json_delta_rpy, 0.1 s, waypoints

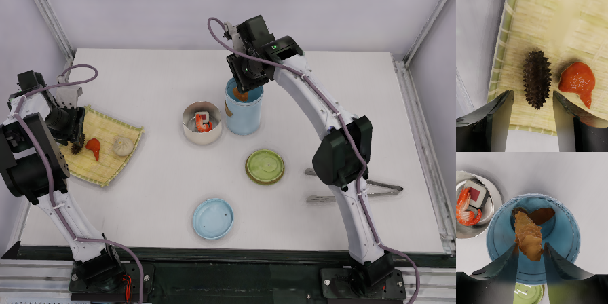R 478 -14 171, 51 31 -81, 52 -86 0, 25. L 379 476 47, 37 -4 -93, -10 -100 1, 41. Camera -175 13 945, 50 2 -87, 2 -100 0

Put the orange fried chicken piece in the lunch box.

{"right": {"position": {"x": -0.4, "y": -0.3, "z": -22.7}, "rotation": {"roll": -1.8, "pitch": 3.5, "yaw": -0.1}, "grip": 0.21}, "left": {"position": {"x": -4.0, "y": -3.2, "z": -11.3}, "rotation": {"roll": 0.2, "pitch": 1.1, "yaw": 0.0}}}
